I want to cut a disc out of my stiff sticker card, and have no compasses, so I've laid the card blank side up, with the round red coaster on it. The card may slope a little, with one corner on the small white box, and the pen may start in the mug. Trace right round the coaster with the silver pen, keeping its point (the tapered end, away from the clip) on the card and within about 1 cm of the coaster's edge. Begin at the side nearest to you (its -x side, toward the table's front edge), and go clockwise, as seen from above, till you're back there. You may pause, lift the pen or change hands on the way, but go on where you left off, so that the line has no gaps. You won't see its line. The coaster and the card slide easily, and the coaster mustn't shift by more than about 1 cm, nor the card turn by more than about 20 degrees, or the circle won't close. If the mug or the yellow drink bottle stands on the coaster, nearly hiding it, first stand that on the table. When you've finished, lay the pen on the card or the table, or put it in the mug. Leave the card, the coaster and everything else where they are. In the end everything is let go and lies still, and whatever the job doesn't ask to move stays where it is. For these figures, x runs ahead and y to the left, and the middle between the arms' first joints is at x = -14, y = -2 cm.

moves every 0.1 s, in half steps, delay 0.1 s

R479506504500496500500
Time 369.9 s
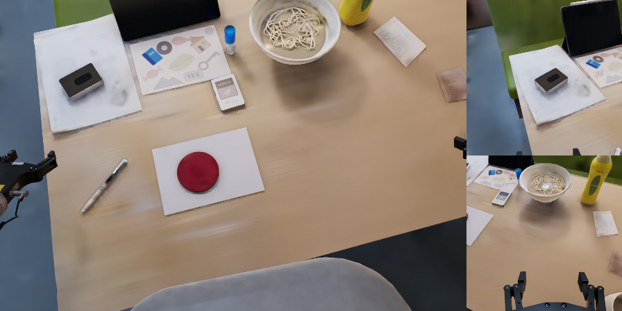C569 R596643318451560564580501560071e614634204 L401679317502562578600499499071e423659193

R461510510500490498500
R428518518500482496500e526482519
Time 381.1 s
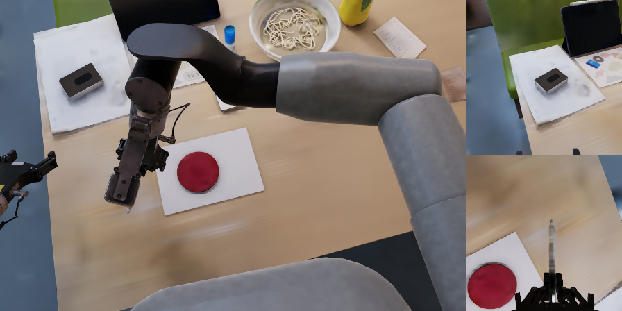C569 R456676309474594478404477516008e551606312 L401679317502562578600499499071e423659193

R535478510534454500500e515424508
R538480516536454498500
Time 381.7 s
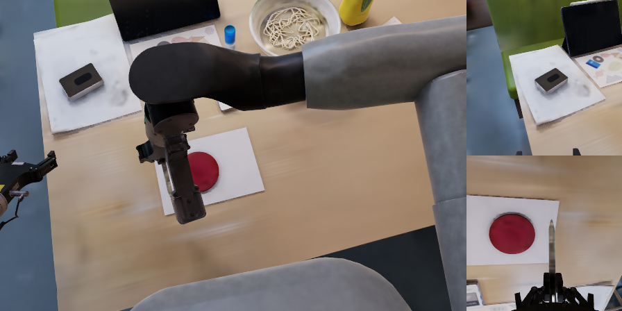C569 R468672314480598506412485456008e558589313 L401679317502562578600499499071e423659193

R539506510534456498500
R538514506530456497500
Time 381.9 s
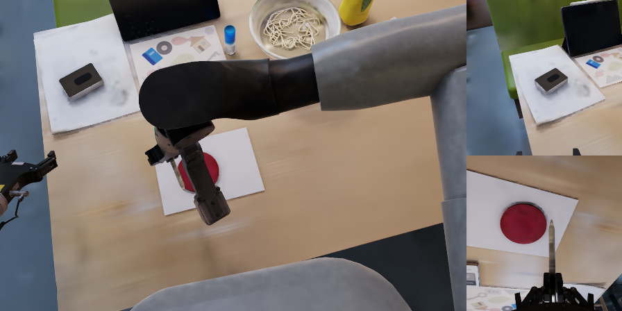C569 R471672315479597514418491444008e560586313 L401679317502562578600499499071e423659193

R528528499519470496500
R515538494508484499500
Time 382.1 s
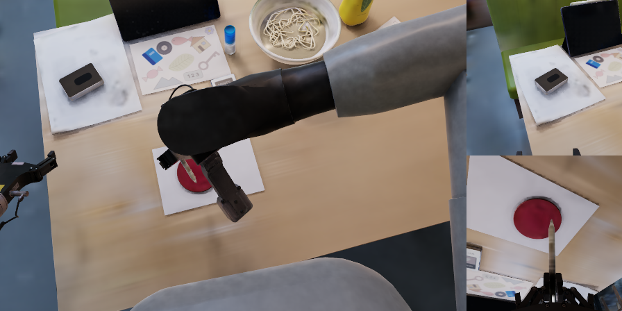C569 R475674317478595522426498432008e563585313 L401679317502562578600499499071e423659193

R507528491502494500500
R505512491
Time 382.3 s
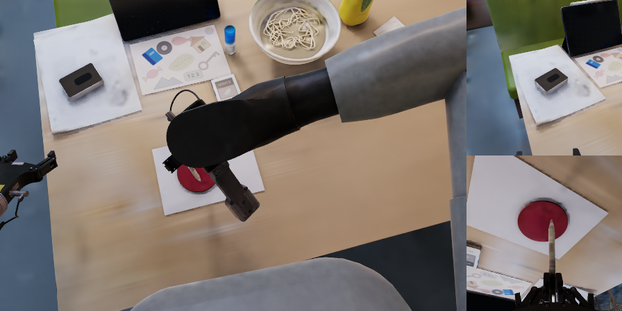C569 R476678317477594524429500429008e564586313 L401679317502562578600499499071e423659193

R501502494
R501502494
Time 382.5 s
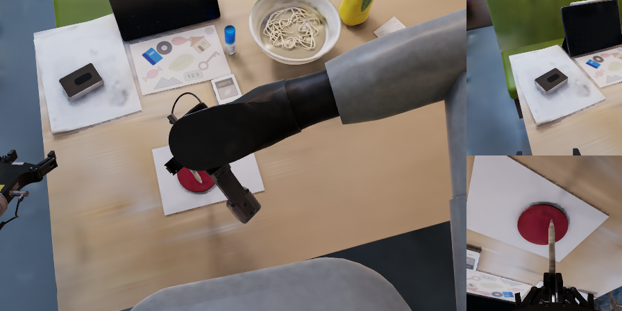C569 R476678317477594523429500429008e564587313 L401679317502562578600499499071e423659193

R501502494
R501502494
R500500496
R500500496
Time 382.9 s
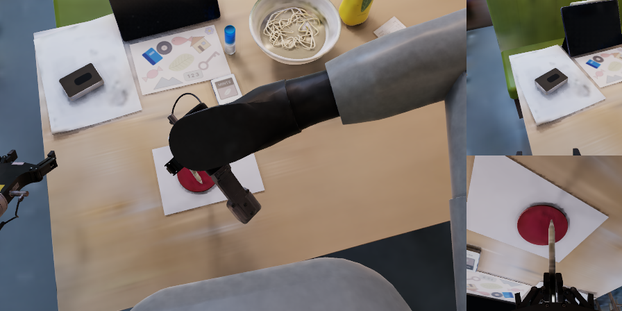C569 R476678316477594523429500429008e564587313 L401679317502562578600499499071e423659193

hold
hold
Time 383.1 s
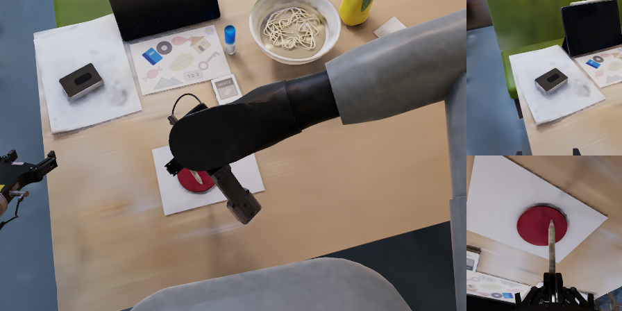C569 R476678316477595523430500429008e564587313 L401679317502562578600499499071e423659193

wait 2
R502508486500500500509
R505518472
R507524477
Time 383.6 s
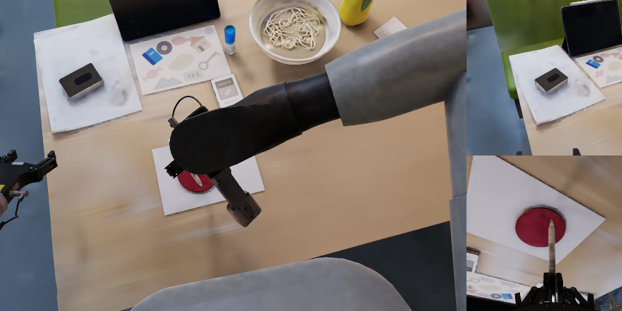C569 R476679314476594523429500429009e564587313 L401679317502562578600499499071e423659193

R504524486
R500520496
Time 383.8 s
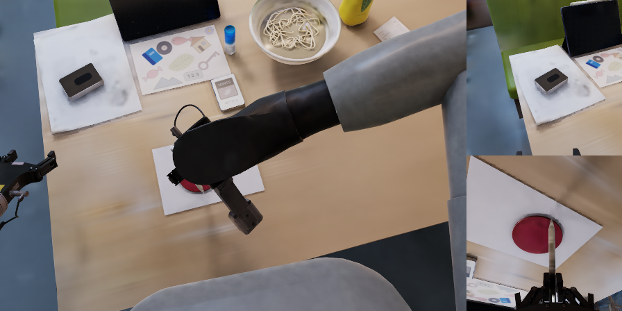C569 R477682312477594523429500429009e563588313 L401679317502562578600499499071e423659193

R498516500
R493512505
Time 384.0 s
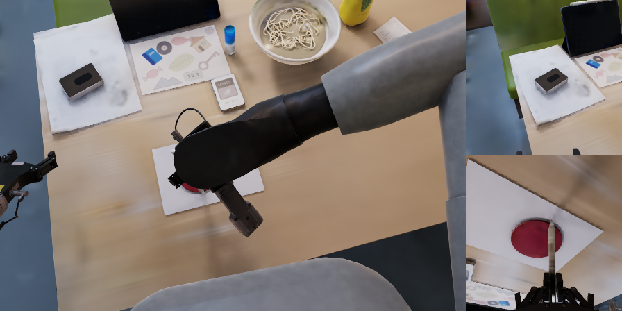C569 R477683312477595523430500429009e563589313 L401679317502562578600499499071e423659193

R493510505
R496506504
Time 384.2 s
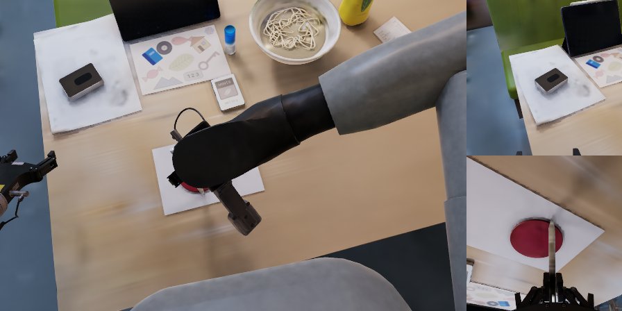C569 R476684313477594523430500429009e562590313 L401679317502562578600499499071e423659193

hold
hold
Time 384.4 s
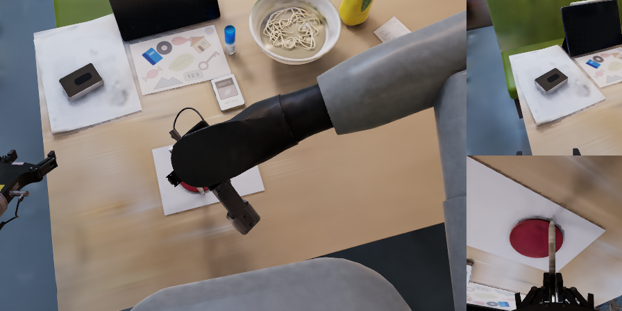C569 R476684313477594523430500429009e562590313 L401679317502562578600499499071e423659193

hold
R494502499502500502500
R488502497504500504500
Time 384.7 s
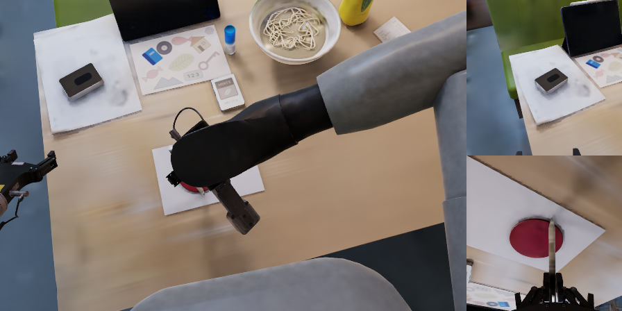C569 R476685313476594523429500429009e562590313 L401679317502562578600499499071e423659193

R483500494506498505500
R477500493506498505500
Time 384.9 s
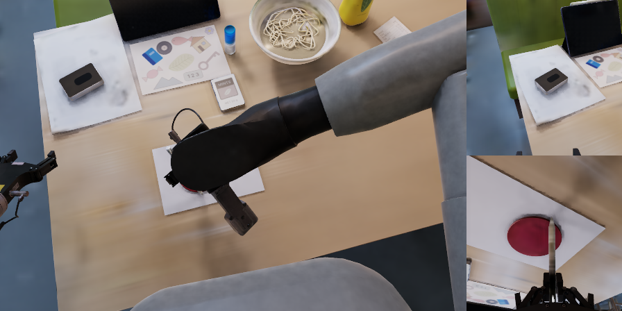C569 R474685313475594525430500429009e561591313 L401679317502562578600499499071e423659193

R472500497
R472500503504500502500
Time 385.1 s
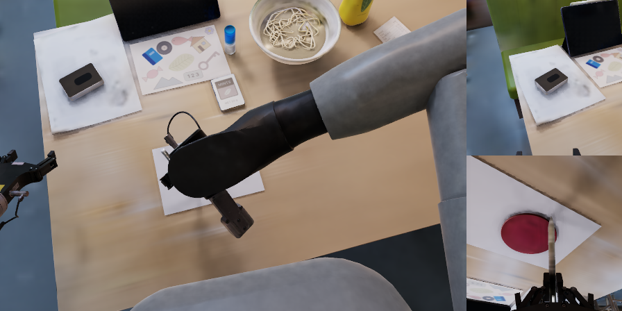C569 R472685312473593526430500429009e559591313 L401679317502562578600499499071e423659193

R469498509504500504500
R469498511504500504500
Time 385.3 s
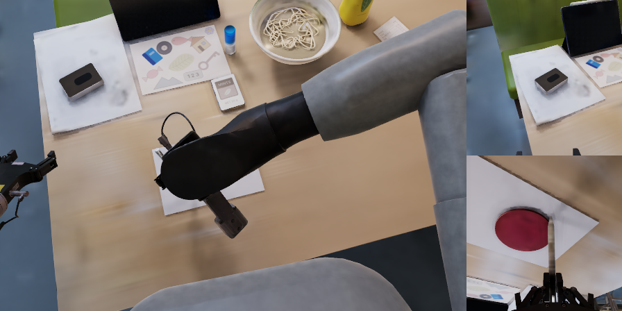C569 R469685313473592527430500428009e557592313 L401679317502562578600499499071e423659193

R470498513504502504500
R470498515504502504500e488518499
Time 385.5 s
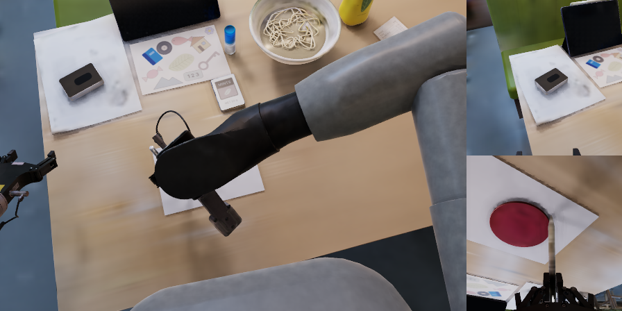C569 R466685314472592528430500429009e555593313 L401679317502562578600499499071e423659193

R474498519504500504500e492520499
R478500520
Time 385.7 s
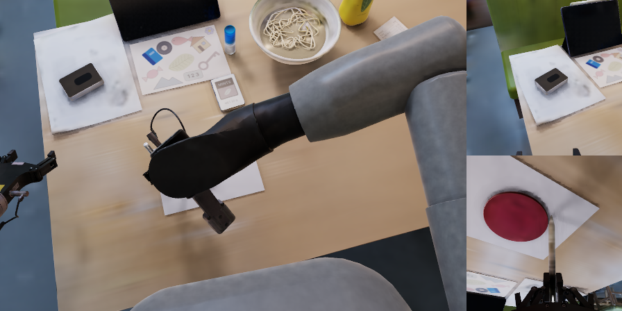C569 R463685316470591530430500429009e554594313 L401679317502562578600499499071e423659193

R479498522504500504500
R479498524504500504500
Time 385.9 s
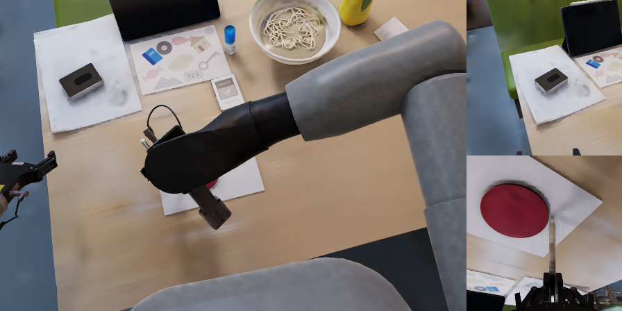C569 R462685318469590530430500429009e553595313 L401679317502562578600499499071e423659193

R485500526504500504500
R489498529
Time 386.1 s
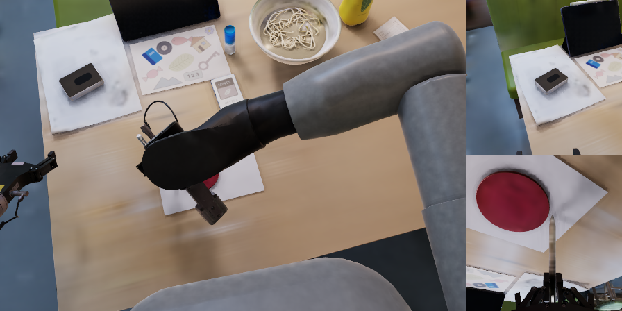C569 R459685321467589532430500428009e553595313 L401679317502562578600499499071e423659193

R495500530504502502500
R496500532e510516501
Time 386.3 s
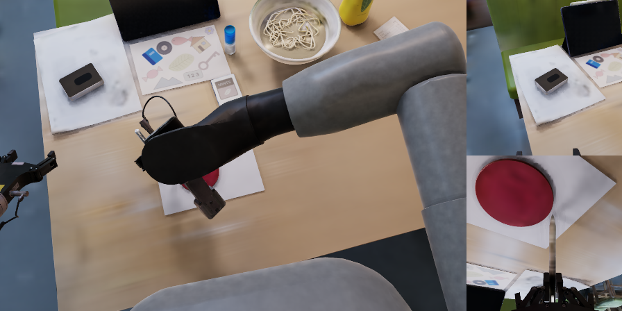C569 R459685323467589532430500428009e553596313 L401679317502562578600499499071e423659193

R501500530502500504500e516518502
R504500533502502504500
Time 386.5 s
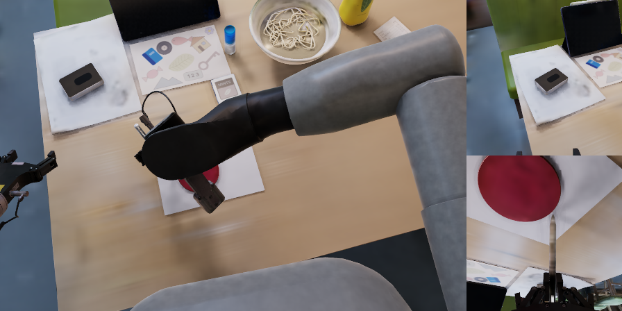C569 R458685326466588533430500428009e553597313 L401679317502562578600499499071e423659193

R509498531504502504500
R511498529
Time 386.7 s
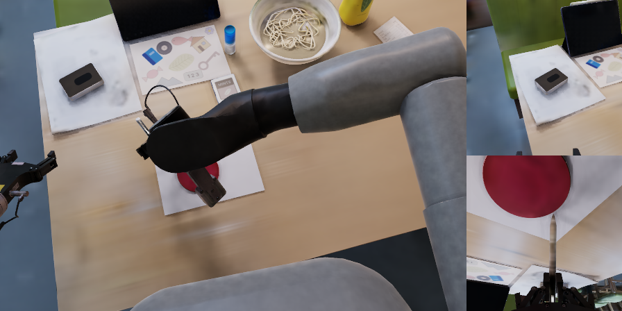C569 R459685329465587534430500428009e555598313 L401679317502562578600499499071e423659193

R515502528504500502500
R517500530504500502500
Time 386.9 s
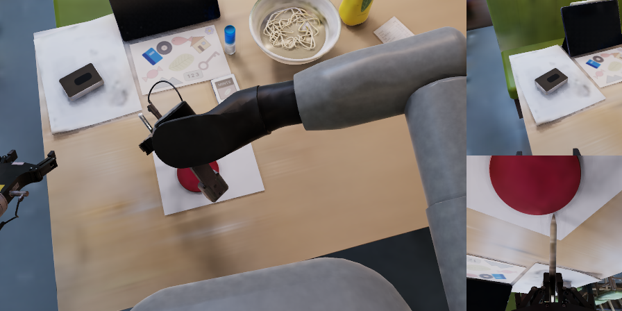C569 R460685331464586535430500428009e557598313 L401679317502562578600499499071e423659193

R521500527504502504500
R523498525
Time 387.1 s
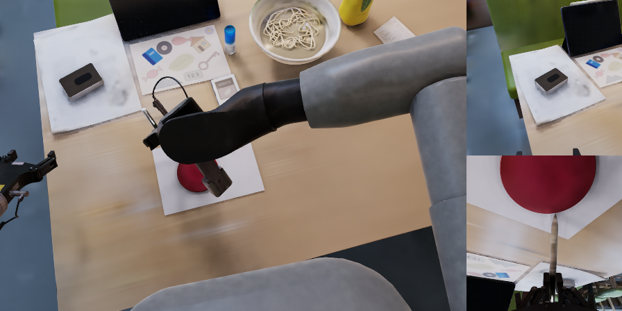C569 R461685334463585536430500428009e559598313 L401679317502562578600499499071e423659193

R526498519504500502500
R526498519506500503500
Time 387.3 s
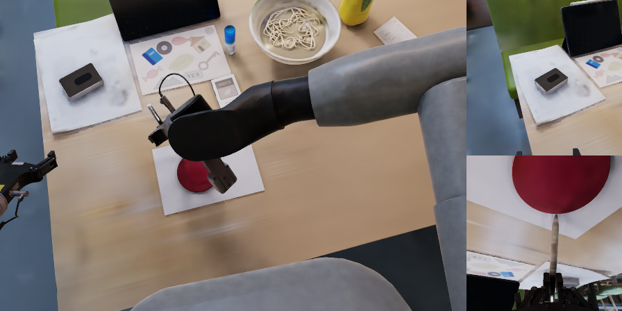C569 R464685337462584537430500428009e562598313 L401679317502562578600499499071e423659193

R526498515
R529498511504502504500e536508498
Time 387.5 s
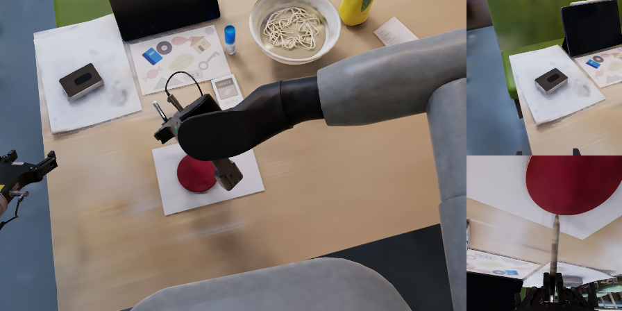C569 R466685338461584538430500428009e564598314 L401679317502562578600499499071e423659193

R529496509504500504500e540510499
R532500504502500504500
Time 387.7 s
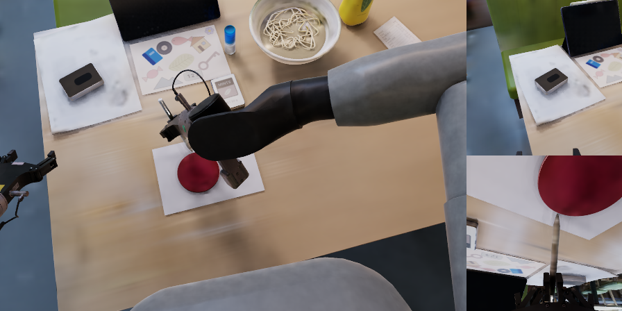C569 R470685339460582540430501429009e569598313 L401679317502562578600499499071e423659193

R528498499
R530500497502502502500
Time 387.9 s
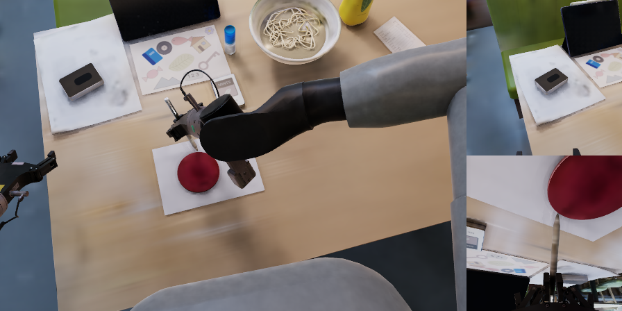C569 R472685339459582540430500428009e572599313 L401679317502562578600499499071e423659193

R529498493504502504500
R531500491504500504500
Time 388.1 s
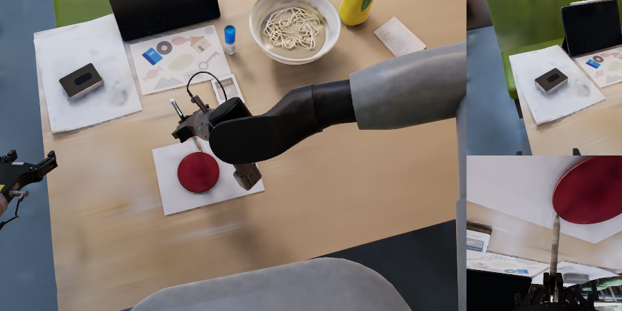C569 R475685339458581541430500429009e575598313 L401679317502562578600499499071e423659193

R530502487504500502500
R528502485504500502500
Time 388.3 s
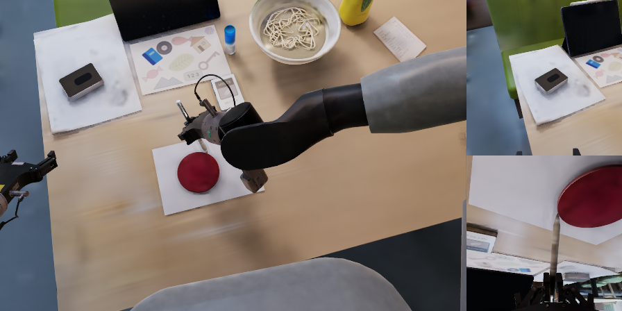C569 R478685338457580542430500429009e578599312 L401679317502562578600499499071e423659193

R524500481
R525502479502502502500
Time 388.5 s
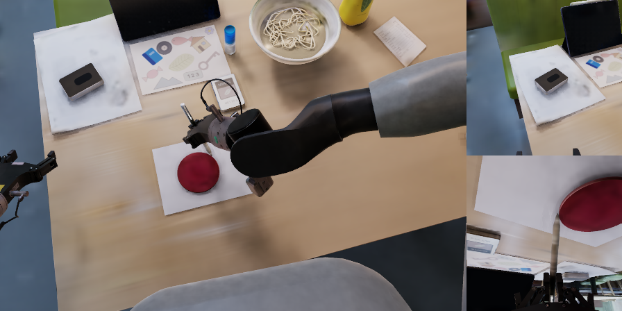C569 R480685336456579543430500428009e581599312 L401679317502562578600499499071e423659193

R519500478504502504500
R517502474
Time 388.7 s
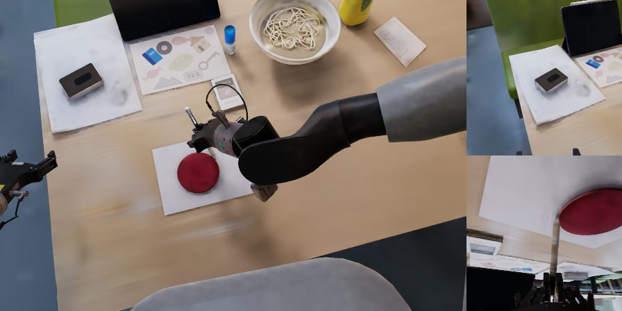C569 R482685334455578544430500429009e583599311 L401679317502562578600499499071e423659193

R515502472502500502500
R511500471504500504500e519518492
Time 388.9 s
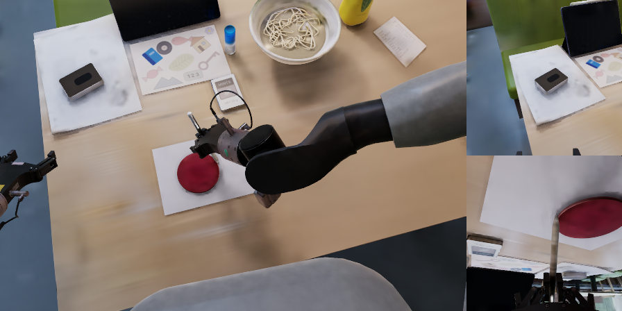C569 R484685330454577545430500429009e585600310 L401679317502562578600499499071e423659193

R507500471e515522494
R504502468502500502500
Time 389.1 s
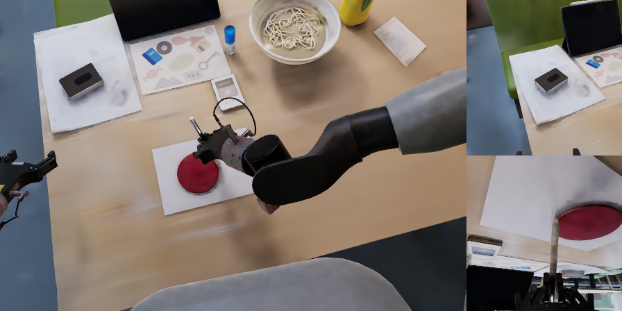C569 R485685328453576546430500429009e586601310 L401679317502562578600499499071e423659193

R499500470504500504500
R497500470
